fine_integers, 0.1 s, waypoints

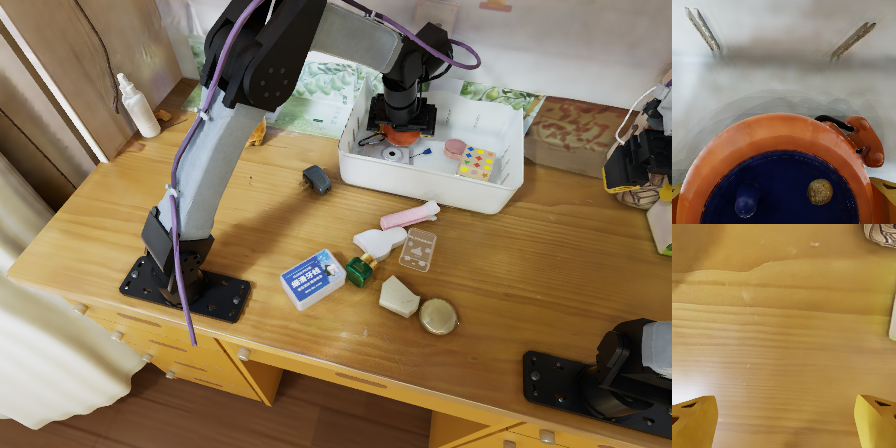R 256 -320 151, 21 2 -98, 8 -100 0, 64. L 441 33 23, 40 -10 -91, 2 -99 12, 78. Camera -198 20 560, 56 13 -82, 25 -97 1
25622,-32035,15085,-31088,-1288,-3297,6436,44081,3339,2304,29620,709,6236,7817

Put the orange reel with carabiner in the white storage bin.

25649,-31967,15050,-31117,-1355,-3246,6524,43976,3260,1954,29643,713,6122,3682
